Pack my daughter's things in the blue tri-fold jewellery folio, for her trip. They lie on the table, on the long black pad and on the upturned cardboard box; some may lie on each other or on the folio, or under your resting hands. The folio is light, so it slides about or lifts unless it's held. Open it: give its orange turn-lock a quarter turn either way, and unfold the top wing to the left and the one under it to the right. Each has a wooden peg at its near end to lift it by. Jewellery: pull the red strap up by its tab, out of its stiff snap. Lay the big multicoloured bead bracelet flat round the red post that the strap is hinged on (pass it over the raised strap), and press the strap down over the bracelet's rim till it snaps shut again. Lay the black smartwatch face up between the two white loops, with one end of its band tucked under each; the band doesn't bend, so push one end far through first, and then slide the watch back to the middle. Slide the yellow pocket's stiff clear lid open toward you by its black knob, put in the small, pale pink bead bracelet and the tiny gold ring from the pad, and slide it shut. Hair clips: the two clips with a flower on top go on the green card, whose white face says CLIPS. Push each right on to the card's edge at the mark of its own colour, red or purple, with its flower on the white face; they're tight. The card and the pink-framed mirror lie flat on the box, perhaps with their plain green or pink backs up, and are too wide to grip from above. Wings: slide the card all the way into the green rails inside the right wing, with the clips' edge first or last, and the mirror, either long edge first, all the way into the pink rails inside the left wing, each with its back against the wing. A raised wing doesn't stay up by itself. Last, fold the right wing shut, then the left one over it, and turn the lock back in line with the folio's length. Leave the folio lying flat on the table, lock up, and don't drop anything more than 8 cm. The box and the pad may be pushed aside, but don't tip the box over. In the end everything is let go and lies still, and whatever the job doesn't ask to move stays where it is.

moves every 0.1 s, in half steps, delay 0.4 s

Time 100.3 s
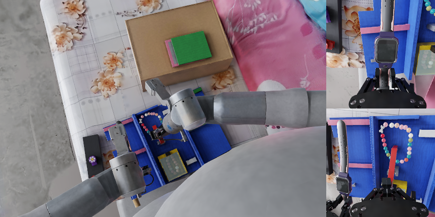C575 R496736293472596494587528540000e591654292 L479737264498600505593500536019e416654217

R509526493
R509524493
R504514496
R502506498
R502506498
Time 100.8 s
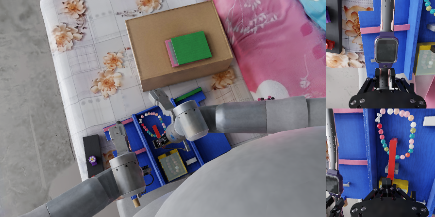C575 R498742288472596494587528540000e592656289 L479737264498600505593500536019e416654217

R502506498
R512488501
R522470503
R527458509
R525456513
R515474510e521494496
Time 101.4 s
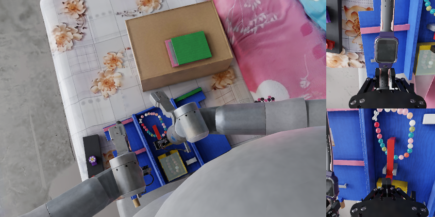C575 R499744287472596494587528540000e593656289 L479737264498600505593500536019e416654217

R507492507e509502495
R504502500
R504502502
R504502502
R504500502
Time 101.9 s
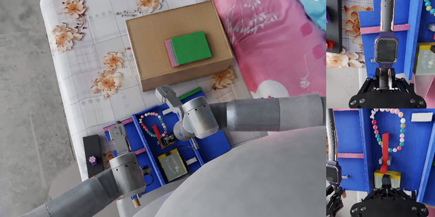C575 R503736288472596494587528540000e598653289 L479737264498600505593500536019e417654217

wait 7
R513498512500496504500 L514500502
R527496523501492508500 L528500503
R562492556502488514500 L563500509498498498490
R584488572501482522500 L589500512e534488619
R604488591505482523500 L603494528502500500490e554482641
R608486591503482523500 L607492535504500502490
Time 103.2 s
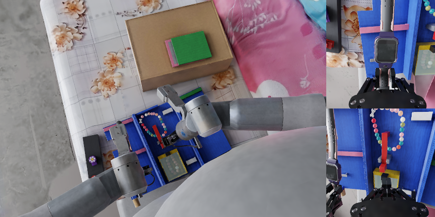C575 R505736289471595493586530542000e602652289 L480737265498600505593500537019e418655220

R595488580502486518500e554458484 L615492532502500500490
R580492572504488515500e536472486 L618496524e600494588
R552496540501492510500 L602502524502500500490e593498561
R537500527500496504500 L586506522502498500490
R515500512 L547522508
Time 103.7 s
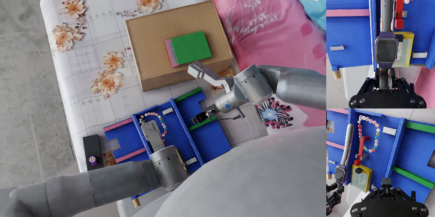C575 R528731310451586487567547558000e620638288 L508737267499600502591500541019e433655244

R505502507 L518534500
L500542500
L500542500
L500526500
L500508498
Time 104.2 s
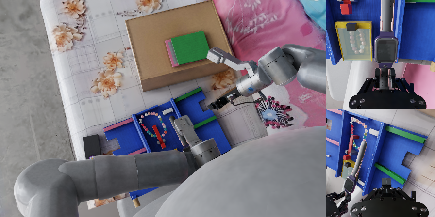C575 R536731316447583485561550561000e625634286 L525741271499600503591500542019e450656254

hold
hold
hold
hold
hold
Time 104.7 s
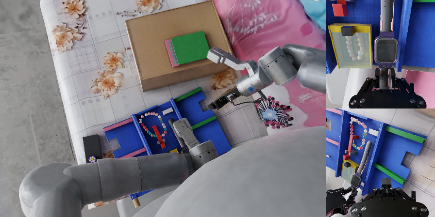C575 R535731316447583485561550561000e624634286 L525746271498600503591500542019e451658253

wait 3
L499506512
L495510522502502502490
L489510529504500502490
L486508533506500503490
L482508534
L484508534504500502490
L481508540506498503490e498502498
L480506546e498502496
L479508544504498500490
